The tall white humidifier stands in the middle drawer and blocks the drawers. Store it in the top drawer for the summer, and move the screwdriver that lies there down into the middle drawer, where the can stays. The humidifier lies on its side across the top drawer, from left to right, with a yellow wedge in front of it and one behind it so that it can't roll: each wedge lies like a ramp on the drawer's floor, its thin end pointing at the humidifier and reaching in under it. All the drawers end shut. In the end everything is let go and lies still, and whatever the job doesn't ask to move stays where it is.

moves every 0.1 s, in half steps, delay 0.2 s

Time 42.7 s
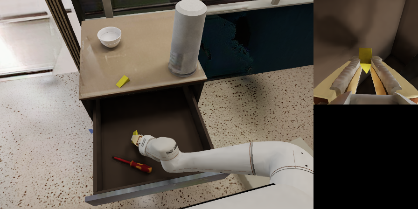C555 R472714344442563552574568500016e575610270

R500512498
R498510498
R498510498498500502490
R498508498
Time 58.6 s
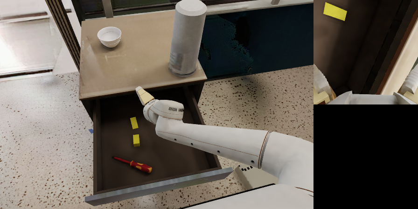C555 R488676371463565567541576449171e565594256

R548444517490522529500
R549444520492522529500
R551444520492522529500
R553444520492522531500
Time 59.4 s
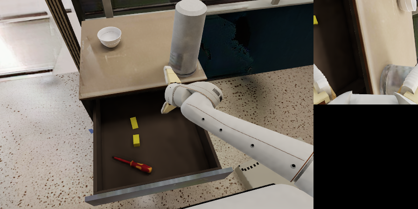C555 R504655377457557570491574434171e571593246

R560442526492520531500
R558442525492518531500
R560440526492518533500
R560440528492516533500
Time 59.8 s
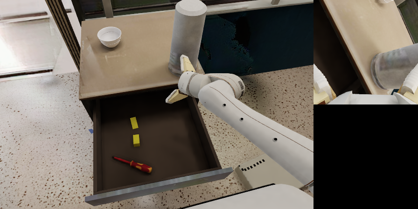C555 R516640382453550573463563432171e574593243

R560440528492516533500
R560440528492516533500
R560436528491514535500
R559436530493512535500
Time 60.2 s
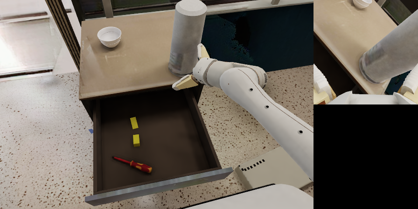C555 R527627388449543575442547434171e577595244

R559436530493510535500
R559436530491510535500
R557434531491508535500
R553434531493506535500
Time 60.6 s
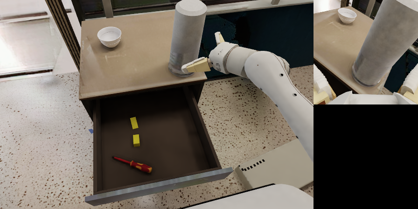C555 R536614392445534576429529436171e580598247

R543440541493506535500
R533446551492506533500
R514474535494502519500
R499500514e507514518
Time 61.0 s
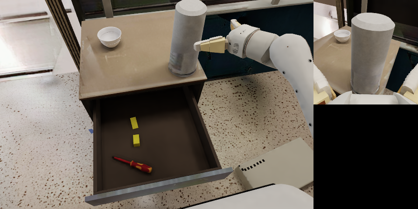C555 R547598401440522577421502439171e582602254

R500504502
hold
hold
hold
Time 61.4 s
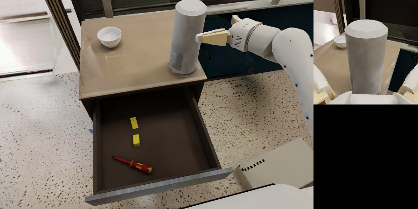C555 R546598402440521577421500438171e583605259

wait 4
R484506519
R470512541
R455518554
R455518556
R458514551
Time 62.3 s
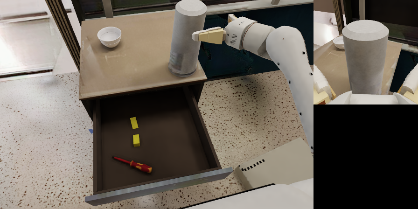C555 R542599409440521577421500439171e581606264

R474510532
R479508524
R481506527
R479508526
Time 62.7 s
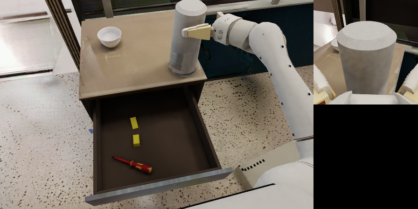C555 R536601416440521577421500438171e577608272

R481508523
R486504518
R489504514
R491504513
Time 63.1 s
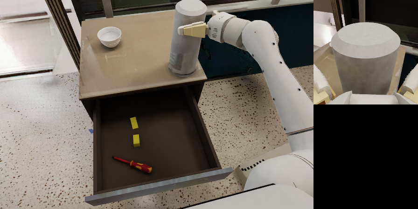C555 R532603420440521577421500438171e575610276

R492502511
R492502509
R494502509
R494502511
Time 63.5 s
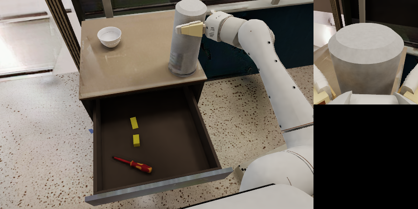C555 R531603422440521577421500438171e574611278

R495502507
R497502504
hold
hold
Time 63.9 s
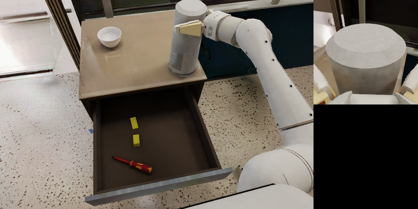C555 R530604423440521577421500438171e573611279

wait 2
R500500502502500498460
R500500502502500500460
R500500500500500500460
R498500498500500500460
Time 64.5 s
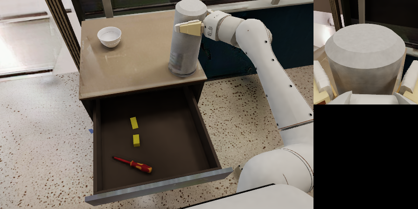C555 R530604424440521577421500438138e573611279

R500500498500500500460
R500500500500500500460
R500500500500500500460
R500500500500500500460
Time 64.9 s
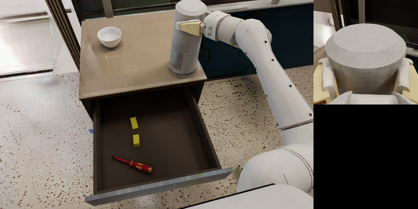C555 R530604424440521577421500438123e573611279

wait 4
R487488516
R474476532
R470442529
R475414515
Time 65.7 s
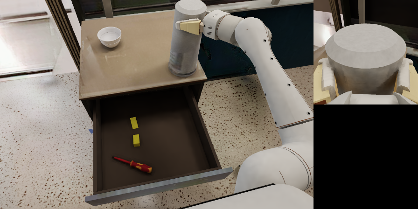C555 R529603426440522577421500438123e572612281

R476386479506498501490
R471388450504496501460
R471376427504494501460
R475370420508494502460
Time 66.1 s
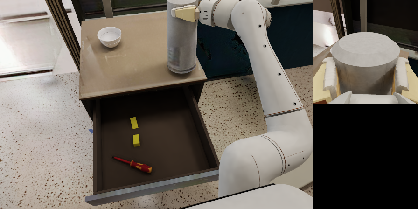C555 R523590425439526575423499437110e564612288

R481384411508492502490
R486392404506490501490
R495412409504488503490
R497426420506488503490
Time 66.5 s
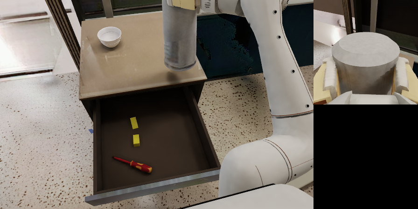C555 R518574411435526572426500433110e563607282

R502438425506490503490
R504452446506494503490
R509462443504490503490
R512472429504484503490
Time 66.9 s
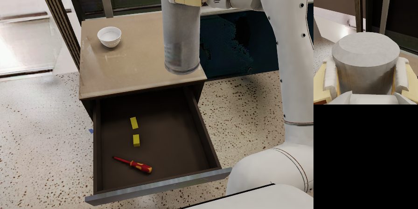C555 R518565397430526566431500427110e565603276

R516468418504482503490
R515468442504490503490
R516482448506490503490
R516498436504482503490
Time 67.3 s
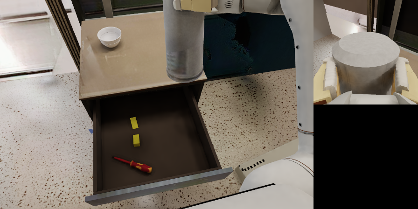C555 R520563384423527558440500420109e570601268

R525502423501480504490
R520492449503488505490
R521504455504488503490
R518520448504482503490
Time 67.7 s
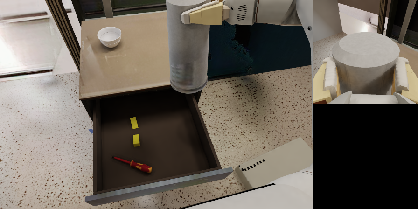C555 R523567374417527548450499414109e575601262

R523532443502480502490
R517516465504488503490
R514522472501488504490
R510536467501482504490
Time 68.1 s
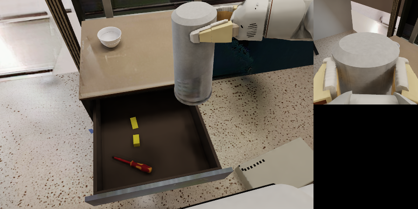C555 R526575365411527538461500408109e580602257

R515550464501480504490
R512528478501488504490
R507530483499488504490
R502542480503482505490
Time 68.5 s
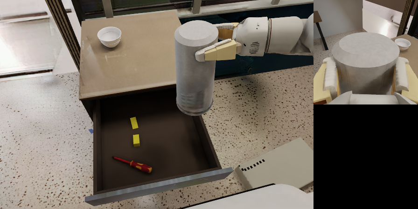C555 R528584360408526527471500404109e583604256

R502558480501480504490
R503532486499488504490
R497530493499490504490
R493542493503486505490
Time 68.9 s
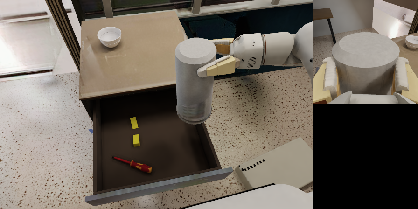C555 R529597357405526516483499401109e586607257

R491560494501482504490
R494532497501488504490
R487530502501490504490
R483540505501488504490
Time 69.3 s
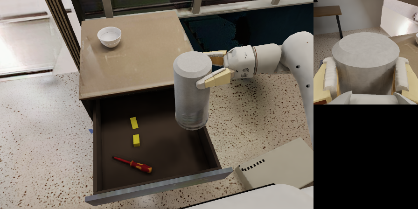C555 R528609356404526506493499400109e588611261

R478556506499486504490
R485534505501490504490
R480530508501490504490
R473540511501488504490
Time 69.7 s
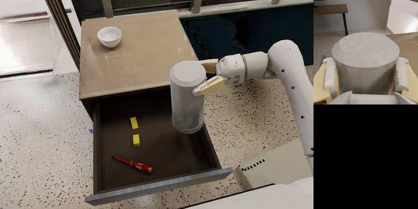C555 R525620357403525499501499400109e589615266

R469552514501486504490
R476530510501490504490
R473526513499492504490
R466534518501490504490
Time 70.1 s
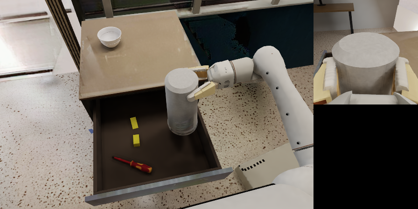C555 R521630360403524492509499400109e588620273

R459546525501490504490
R470524517501492504490
R473524515501494504490
R470534519503494505490
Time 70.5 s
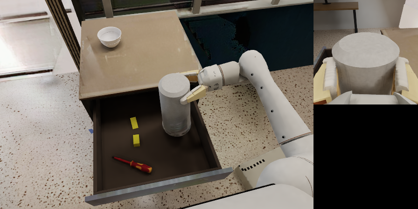C555 R515640364404523486515499401109e587625280

R468544520501492504490
R474540509500494502490
R479540502502498500490
R458526494504500489490
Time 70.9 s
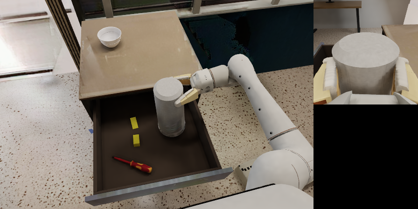C555 R511650367404523482519499402109e585628285

R437524490505500474490
R443526491505498474490
R445530489503498472490
R439536488504500468490
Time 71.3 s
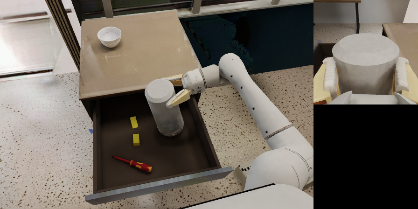C555 R501649365407531483519502402109e581624285

R443536487504498470490
R445542487504498470490
R443548489504500468490
R451548489504498470490
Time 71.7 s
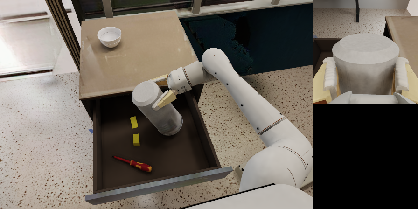C555 R488651363413547484518501402109e573617284

R455552489504498470490
R451558491504500466490
R459556490504500470490
R465560493504500468490
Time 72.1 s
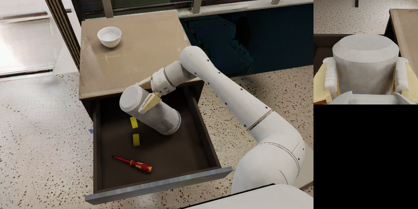C555 R474655360423562486519502402109e565612284

R465566493503500464490
R471554492504500470490
R461538490505498474490
R453538491508500471490
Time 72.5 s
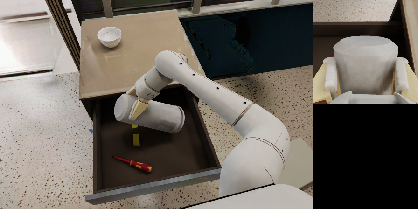C555 R467668359439578488519499402108e556609287

R461530490506498479490
R467532492504498480490
R466544496505500473490
R469538492505498476490
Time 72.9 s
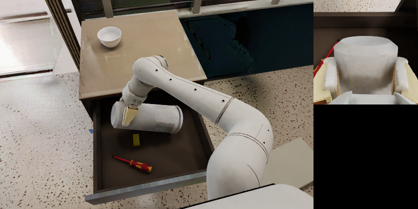C555 R460676358453588491518500402107e547607289

R471540492506498479490
R474552497507500475490
R477546494504498478490
R481550494504498478490
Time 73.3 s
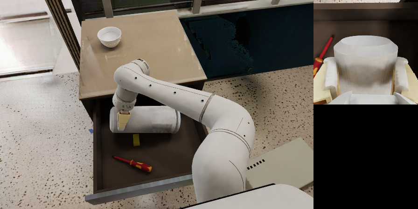C555 R455686357469595494518500402107e539607292

R482554499505500474490
R484550497504500478490
R484538497503500484490
R488530498503500486490
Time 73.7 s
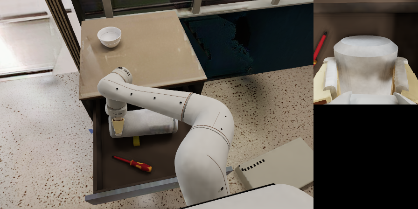C555 R451698356487599497519500402107e528609295

R490528498502498488490
R492516498502500492490
R494512501501500494490
R494512501501500494490
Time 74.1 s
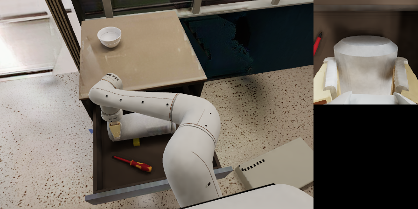C555 R450704355495600499519500402107e522610297

R494512501503500494490
R494514499
R494516499501500496490
R494518499499500494490
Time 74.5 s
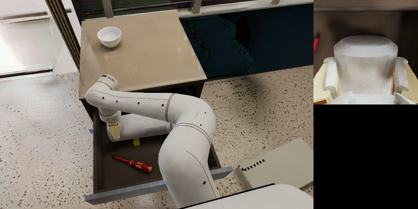C555 R449705356498600500519500402107e520610297

R493522497499500494490
R493524497
R493524495
R493524493
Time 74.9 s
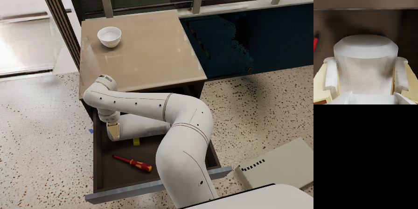C555 R449705356501600501518501402107e518610298

R495524495
R495524493
R493524493
R493524493
R495524493
R495524493
R493524493
R493524493
R495524493
R495524493
R493524493
R493524493498498498540
R495524493498498498540
R497516493498498498536
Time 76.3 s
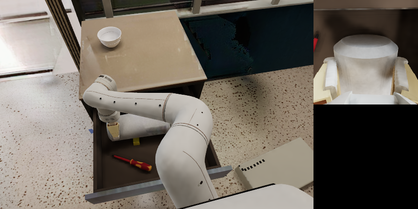C555 R449706356501600501518501402113e518611298

R498500500500500500517
hold
hold
hold
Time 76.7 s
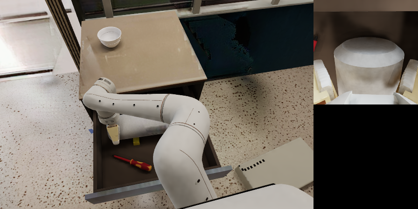C555 R449708355502600500519500402149e517611298

hold
R500470500
R500438500
R500410488
R505398474
R522410451502510502500
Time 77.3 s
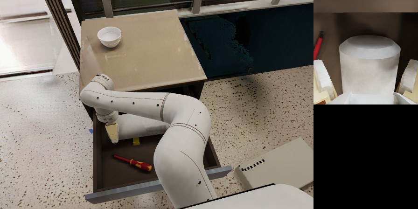C555 R449699354503600500519499402149e519608295

R538430432502518502500
R548468432502520502500
R550496442502520502500
R546506450500518500500
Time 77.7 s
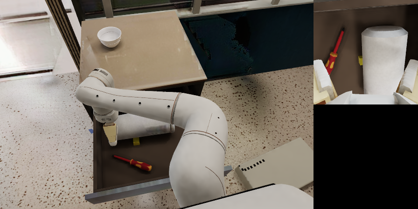C555 R454686342502600500508500400149e527602288

R530502469500510500500
R523508476500508502500
R523514476500510502500
R525512478500510500500
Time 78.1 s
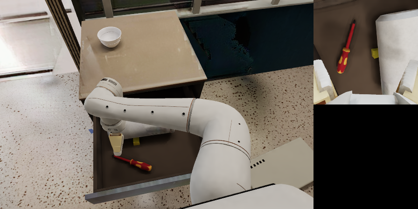C555 R460688335502600500500500400149e535598282

R519510483500508500500
R515508485
R512506488500504500500
R510504490500506502500
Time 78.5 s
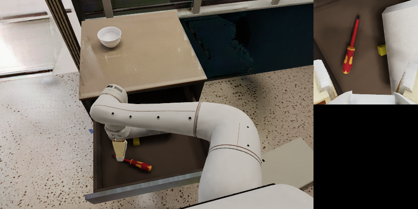C555 R464691331501600500493500400149e539597279

R510504492
R509502494
R507502493500504500500
R507502493
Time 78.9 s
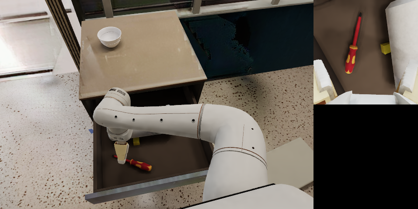C555 R466692329501600500491500400149e540597278

R507502493
R505500497
hold
hold
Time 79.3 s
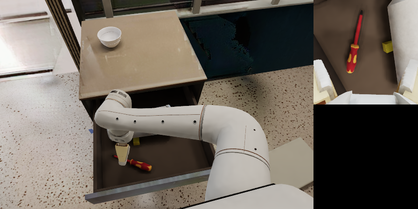C555 R467693328501600500490500401149e541596277

hold
R518520483500510500460
R531540467500518500460
R535540468500516500460
R532544472500516500460
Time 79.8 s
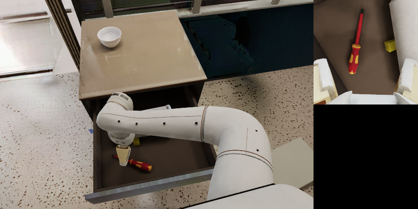C555 R470697325501600500483500401117e543596276

R532552470500518500460
R532554470500516500462
R524538480500510500478
R514534492500504498492
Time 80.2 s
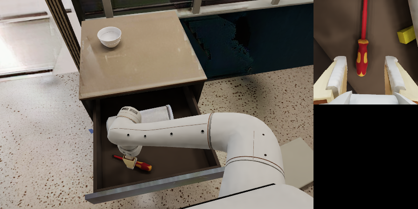C555 R475706319500600500472500404065e546595273

R505536497
R505538497
R505532497498502500500
R504526499
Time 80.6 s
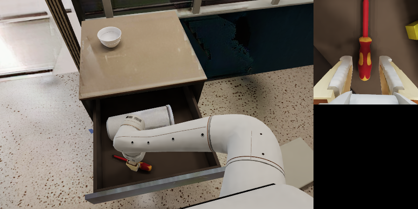C555 R477714317500600500469500405051e546596274

R502522498
R502518498
R502514498
R502512500
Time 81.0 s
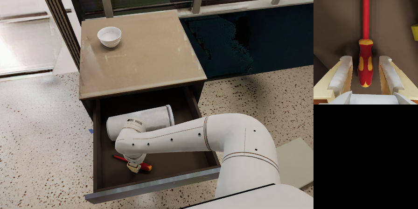C555 R477718317500600500468500405051e545597276

R502514500
R502514500
R502512498
R502508498
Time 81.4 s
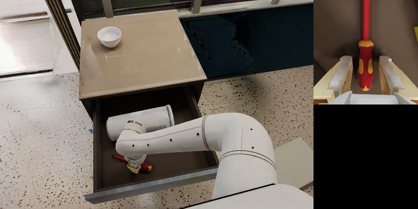C555 R477720317500600500468500405051e544597277

R502504500
hold
hold
R502502500500502500460
